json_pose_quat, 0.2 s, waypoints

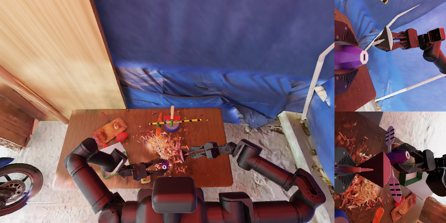R 303 -121 213, 2 74 -67, 94 21 26, 10. L 239 31 183, 20 -97 -11, -89 -14 -43, 44. Camera 64 8 1268, 45 1 -90, -1 -100 -1
{"right": {"position": [0.303, -0.121, 0.213], "rotation": [0.226, -0.533, -0.744, -0.334], "gripper": 0.010}, "left": {"position": [0.239, 0.031, 0.183], "rotation": [0.295, 0.460, -0.586, 0.599], "gripper": 0.044}}

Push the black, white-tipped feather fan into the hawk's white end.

{"right": {"position": [0.289, -0.107, 0.220], "rotation": [0.246, -0.521, -0.738, -0.353], "gripper": 0.000}, "left": {"gripper": 0.000}}
